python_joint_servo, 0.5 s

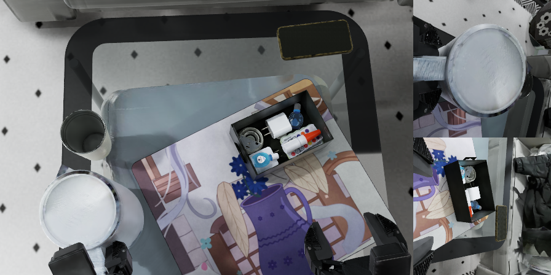R joints 58 -9 -3 -144 -6 27 3, 264 -225 156, 80 12 -59, 14 -99 -1, 82. L joints 29 51 -37 -150 64 9 85, 210 192 174, 54 20 -82, 34 -94 0, 29. Camera 187 10 1065, 24 -1 -97, -4 -100 0
right.servo_j([1.009, -0.158, -0.054, -2.510, -0.112, 0.470, 0.046])
right.gripper.move(0.082)
left.servo_j([0.502, 0.898, -0.654, -2.609, 1.115, 0.149, 1.476])
left.gripper.move(0.029)

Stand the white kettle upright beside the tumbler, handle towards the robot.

left.servo_j([0.537, 0.866, -0.620, -2.604, 1.087, 0.176, 1.458])
left.gripper.move(0.000)
